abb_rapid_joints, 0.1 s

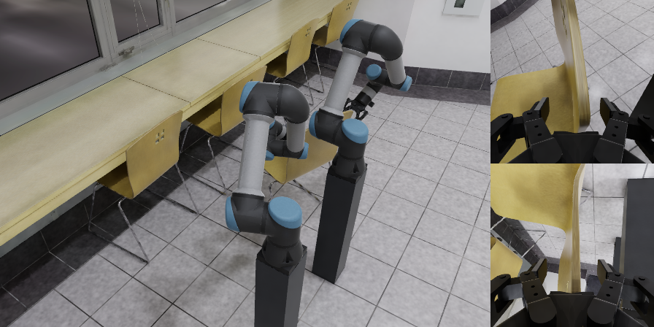R joints -273 -60 108 -94 -75 -5, 172 -689 20, 30 66 -69, -95 18 -24, 62. L joints -246 -45 107 -191 -118 50, 296 -335 26, -21 -70 -69, -84 49 -24, 62. Camera -466 1230 1249, 44 -65 -62, -83 -56 0
T_ROB_R: MoveAbsJ [-273.5,-60.5,108.4,-93.5,-75.2,-4.9], vmax, fine, tool0;
T_ROB_R: g_MoveTo 61.7;
T_ROB_L: MoveAbsJ [-246.3,-44.7,106.9,-191.3,-117.9,49.5], vmax, fine, tool0;
T_ROB_L: g_MoveTo 61.6;

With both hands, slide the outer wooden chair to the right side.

T_ROB_R: MoveAbsJ [-272.7,-54.8,103.8,-89.4,-75.5,-5.6], vmax, fine, tool0;
T_ROB_R: g_MoveTo 62.0;
T_ROB_L: MoveAbsJ [-246.4,-44.6,106.8,-191.5,-117.8,49.3], vmax, fine, tool0;
